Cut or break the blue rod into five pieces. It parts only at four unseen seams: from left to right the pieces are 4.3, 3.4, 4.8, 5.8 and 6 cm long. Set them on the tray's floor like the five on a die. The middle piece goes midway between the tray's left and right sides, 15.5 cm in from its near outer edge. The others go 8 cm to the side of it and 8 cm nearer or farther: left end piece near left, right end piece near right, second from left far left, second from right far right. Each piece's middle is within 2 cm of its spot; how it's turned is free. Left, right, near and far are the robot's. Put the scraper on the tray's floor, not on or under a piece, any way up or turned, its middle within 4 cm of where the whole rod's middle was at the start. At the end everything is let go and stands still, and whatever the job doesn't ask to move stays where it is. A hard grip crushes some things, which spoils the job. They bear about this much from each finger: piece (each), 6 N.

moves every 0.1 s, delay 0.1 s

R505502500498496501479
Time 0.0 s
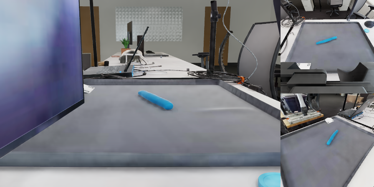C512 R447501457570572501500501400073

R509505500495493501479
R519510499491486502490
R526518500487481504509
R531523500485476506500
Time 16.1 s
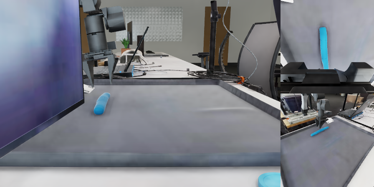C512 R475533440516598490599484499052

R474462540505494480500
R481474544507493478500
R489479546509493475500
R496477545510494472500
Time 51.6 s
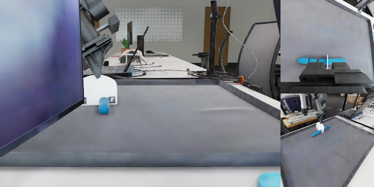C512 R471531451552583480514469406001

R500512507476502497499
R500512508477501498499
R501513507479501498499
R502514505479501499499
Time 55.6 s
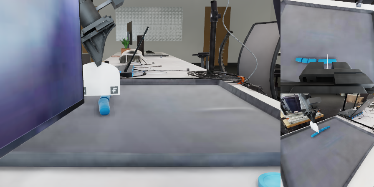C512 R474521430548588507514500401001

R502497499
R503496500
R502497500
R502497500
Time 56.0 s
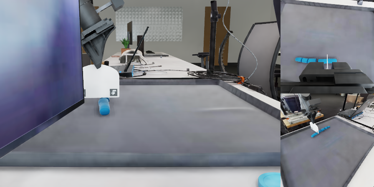C512 R474522430547588508514501401001

R501497500
R501497500
R500498500
R500498500
R500498500
R500498500
R500498500
R500498500
R500498500
R500498500
R500498500
R500498500
R500501499
R500504498
R500504498
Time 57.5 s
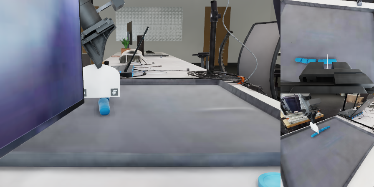C512 R475522430548587507514501401001

R499505498
R498504499
R498503499
R498503499
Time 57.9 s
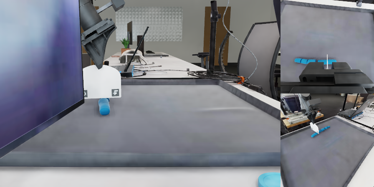C512 R475522430549587507514501401001

R498503499
R498502499
hold
hold
hold
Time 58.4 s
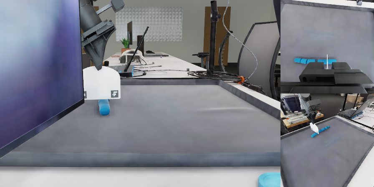C512 R475523429548587507513501401001

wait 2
R500503500
R500507500
R500513500499499501499
R501516500
R503516500
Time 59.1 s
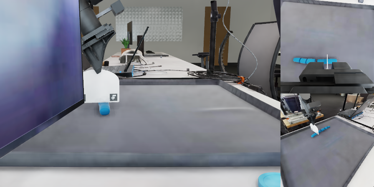C512 R474526429547588507513501401001

R502518500
R502514500
R502510500
R501505500
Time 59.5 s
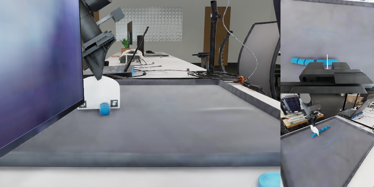C512 R475530429548588508514501401001

R501504501497500500499
R500504505491499499499
R500504509484499499499
R499503512478499498499
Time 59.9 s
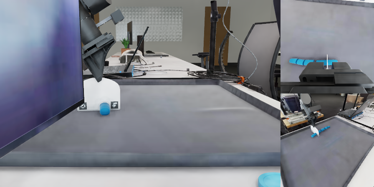C512 R475531429548587507513501401001

R498505513474498498499
R497506512474499498499
R497508509474500498499
R497509508475500499499
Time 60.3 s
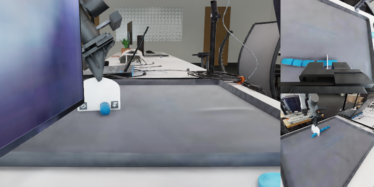C512 R474531433552585489516478404001

R497509507477500499499
R497508505481500500499
R497508504483501500499
R496508505483501500499
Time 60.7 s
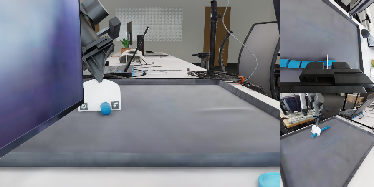C512 R474532436556578471516455412001

R496507504485501500499
R495506504485501500499
R496505504485501500499
R497503503488501500499
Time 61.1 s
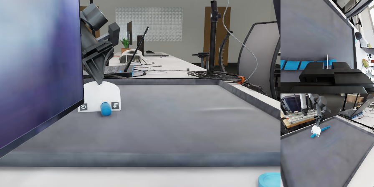C512 R474533437558571460515443419001

R498502502492501501499
R500501501495501501499
R500502501496500501499
R500502501497500501499
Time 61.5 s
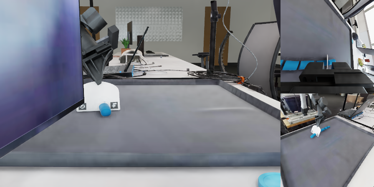C512 R473533437558568456514438423001

R500502502497500501499
R500503502497500501499
R500503502
R500504501
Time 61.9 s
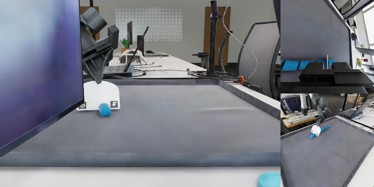C512 R473532437558567454514436424001

R499505500
R499504500
R499503500
R499502500
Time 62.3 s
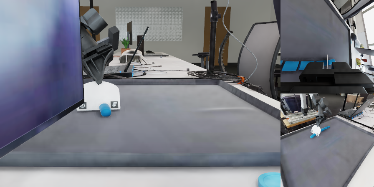C512 R474533437558567453514435425001

R499502500
hold
R499491501
R499480502500500499499
R499470503501500500499
R499459504501500501499
R508454509499498499499
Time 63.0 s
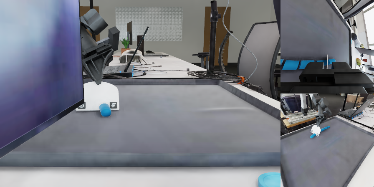C512 R473532437556568453516435425001

R517453515497496497499
R526467520494493496499
R532481522492491497499
R534496520491491498499
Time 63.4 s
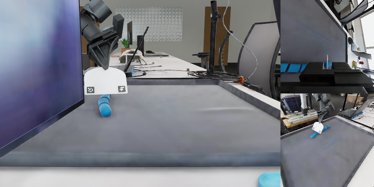C512 R479522442561565454517433428001

R539501518490490497499
R544496518490490494499
R548487519491490491499
R552482520491489489499
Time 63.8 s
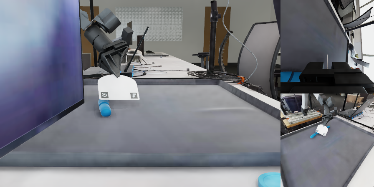C512 R488529449563563455528427437001

R552482521491489488499
R549484519491490489499
R547489518491490490499
R544491516492491491499
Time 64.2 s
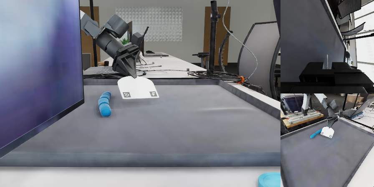C512 R500530454571556457530421446001

R537490513494493492499
R530491510496495492499
R525492508498496493499
R522493506499497493499
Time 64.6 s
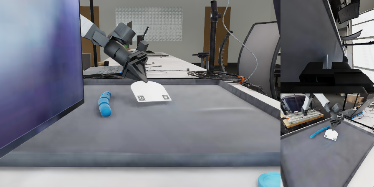C512 R509534458575552459533417455001

R518491506500498494499
R515492505500498494499
R514491505501499494499
R514493504501499494499
